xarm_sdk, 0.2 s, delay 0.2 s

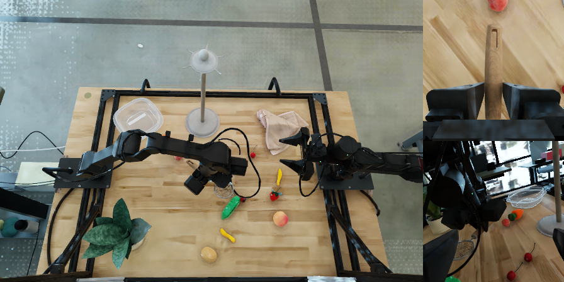R 28 -217 200, 13 99 -5, 96 -13 -24, 80. L -12 50 77, 12 17 -98, 79 -62 -1, 23. Camera -313 52 1052, 40 -3 -91, 0 -100 3
right.set_servo_cartesian([28.0, -217.2, 199.5, -100.7, -75.7, 3.1])
right.set_gripper_position(850)
left.set_servo_cartesian([-11.8, 49.7, 76.6, -179.2, -11.8, 51.8])
left.set_gripper_position(240)

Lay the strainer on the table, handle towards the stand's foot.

right.set_servo_cartesian([28.1, -217.2, 199.4, -101.1, -75.7, 3.4])
left.set_servo_cartesian([7.1, 37.9, 76.8, -179.2, -11.6, 39.8])
left.set_gripper_position(0)
